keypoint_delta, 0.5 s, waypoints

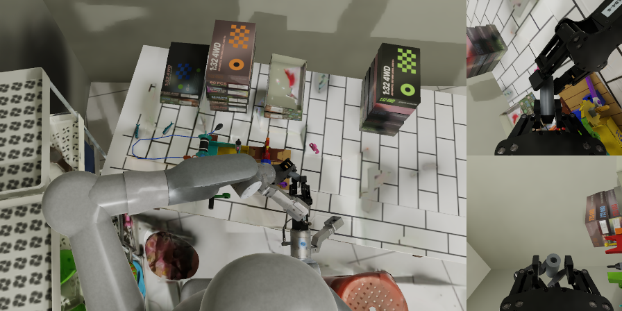R 201 1025 342, -3 -35 94, -39 87 31, 33. L 173 1006 362, 57 76 32, -58 64 -50, 18. Camera 1236, 1 93 38, 100 -2 0

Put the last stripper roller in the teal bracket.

R512510459459512506473528498 L485496510485498520475518500
